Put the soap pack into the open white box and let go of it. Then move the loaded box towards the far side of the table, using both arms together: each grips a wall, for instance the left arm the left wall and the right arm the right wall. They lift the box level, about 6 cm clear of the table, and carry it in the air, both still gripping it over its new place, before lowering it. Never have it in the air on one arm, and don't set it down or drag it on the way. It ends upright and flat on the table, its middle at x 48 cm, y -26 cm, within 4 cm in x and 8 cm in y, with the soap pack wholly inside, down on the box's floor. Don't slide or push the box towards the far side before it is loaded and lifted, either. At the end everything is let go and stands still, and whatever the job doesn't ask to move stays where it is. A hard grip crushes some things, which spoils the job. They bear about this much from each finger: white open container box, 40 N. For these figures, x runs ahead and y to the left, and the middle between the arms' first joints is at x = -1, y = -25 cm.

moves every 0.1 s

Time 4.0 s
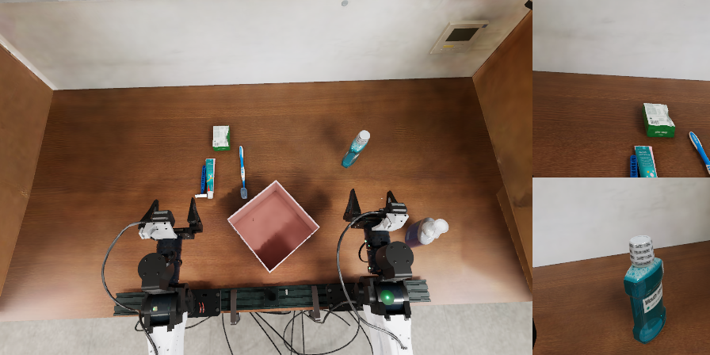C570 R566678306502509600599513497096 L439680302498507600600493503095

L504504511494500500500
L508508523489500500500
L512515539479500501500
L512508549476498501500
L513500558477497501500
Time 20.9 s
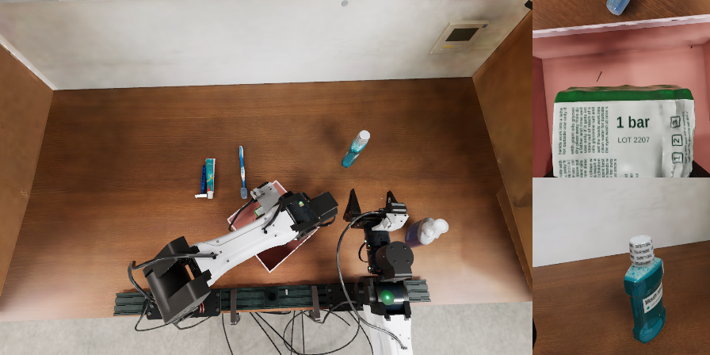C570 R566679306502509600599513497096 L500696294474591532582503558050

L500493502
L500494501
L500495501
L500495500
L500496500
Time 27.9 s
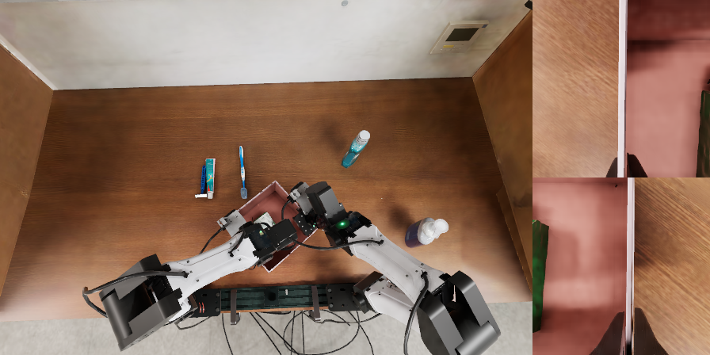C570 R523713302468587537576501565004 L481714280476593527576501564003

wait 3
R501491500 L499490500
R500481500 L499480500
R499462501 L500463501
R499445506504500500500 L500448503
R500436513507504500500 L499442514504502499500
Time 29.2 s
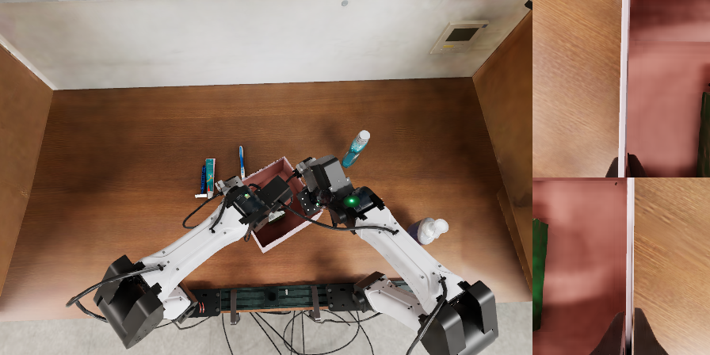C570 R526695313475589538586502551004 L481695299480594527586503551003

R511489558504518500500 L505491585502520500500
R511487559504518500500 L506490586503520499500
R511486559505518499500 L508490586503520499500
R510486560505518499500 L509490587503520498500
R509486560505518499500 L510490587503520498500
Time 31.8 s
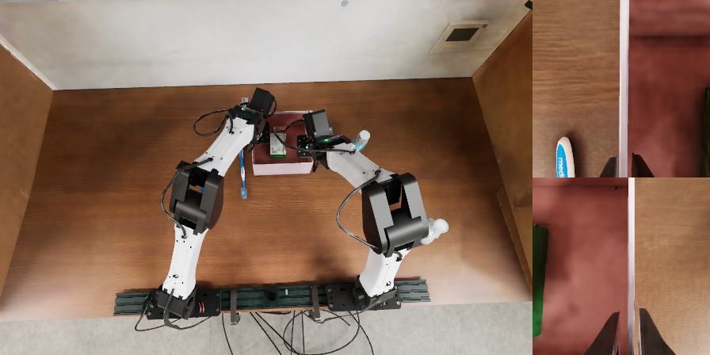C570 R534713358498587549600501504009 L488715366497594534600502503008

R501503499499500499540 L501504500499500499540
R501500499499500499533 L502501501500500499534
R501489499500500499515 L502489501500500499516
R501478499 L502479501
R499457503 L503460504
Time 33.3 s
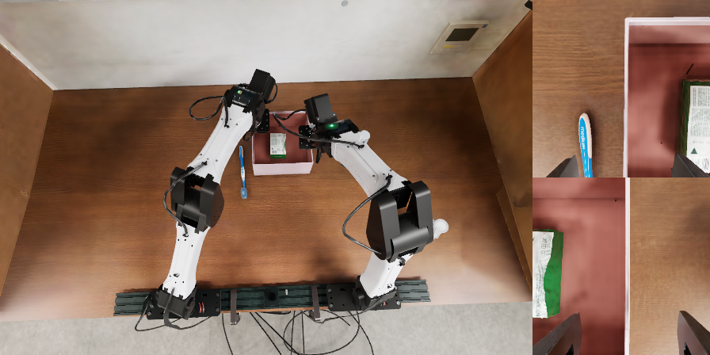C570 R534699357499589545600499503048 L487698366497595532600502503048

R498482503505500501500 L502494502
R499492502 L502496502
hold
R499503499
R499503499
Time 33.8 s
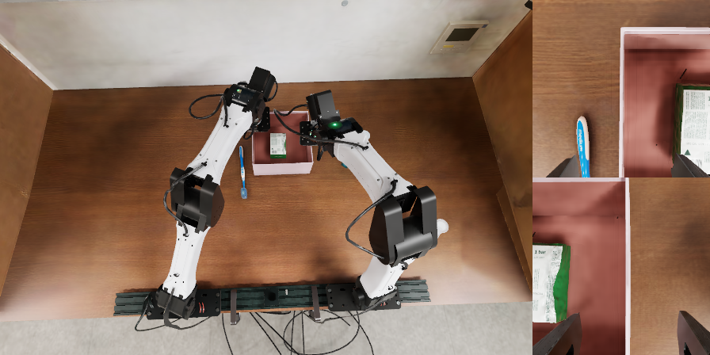C570 R534695358499587549600500503048 L488697366498594533600501503048

R499503499
R499503499
R499503499
R499503499
R500503499
R500503499
R500503499
R500503499
R500503499
R500503499
R500503499
R500503499
R501503499
R501503499
R501503499
R500502500
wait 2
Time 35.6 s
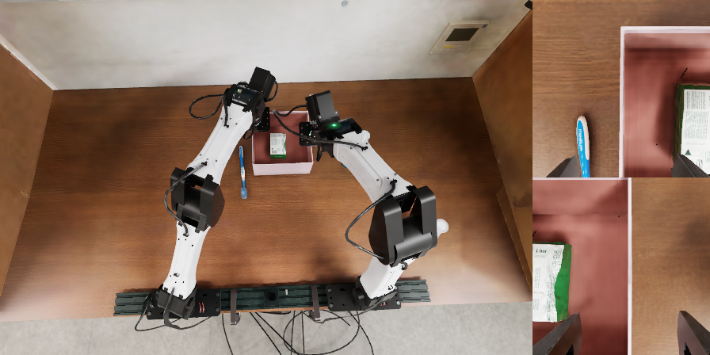C570 R534695358499587548600500503048 L488697366498594533600501503048

done
